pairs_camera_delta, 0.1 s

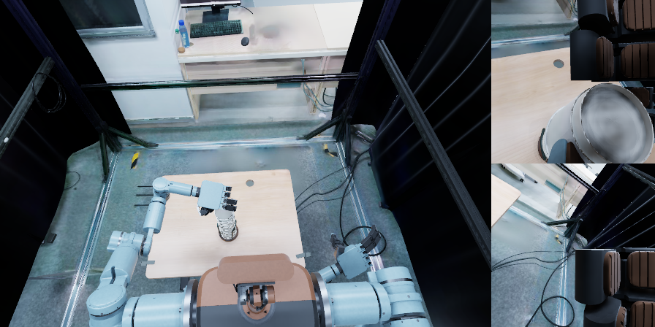R 427 309 1156, -6 -27 96, -100 7 -5, 145, tips -79 -43 124, -125 -204 91, -101 -217 86, -14 -82 62, 5 -92 53. L -103 183 1218, -2 20 98, 98 -17 6, 55, tips -70 72 108, -83 142 115, -58 148 113, -12 82 61, 8 92 53. Camera 1444, -2 -57 -82

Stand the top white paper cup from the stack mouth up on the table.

R: position x=-3 y=+0 z=+0 rotation rx=+0.0 ry=+0.0 rz=-0.1 thumb thumb_x=+0 thumb_y=+0 thumb_z=+0 | L: position x=+0 y=-9 z=-11 rotation rx=+0.1 ry=+0.0 rz=-0.1 grip=-14 thumb thumb_x=-1 thumb_y=+0 thumb_z=+0 index index_x=+0 index_y=+0 index_z=+0 middle middle_x=+0 middle_y=+0 middle_z=+0 ring ring_x=+0 ring_y=+0 ring_z=+0
